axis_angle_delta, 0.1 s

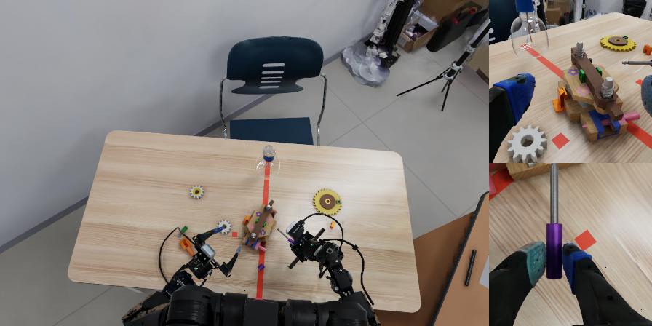R 263 -101 75, 34 41 -85, 78 -63 1, 11. L 243 108 140, 76 -65 0, -65 -76 1, 79. Camera -28 50 1249, 44 3 -90, 9 -100 1

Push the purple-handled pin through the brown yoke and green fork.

right position: 1.8 2.0 0.0; rotation: -0.01 -0.03 1.00 12.2; gripper: 0.0
left position: 0.0 -0.2 0.0; rotation: -0.72 -0.63 -0.30 0.4; gripper: 8.0
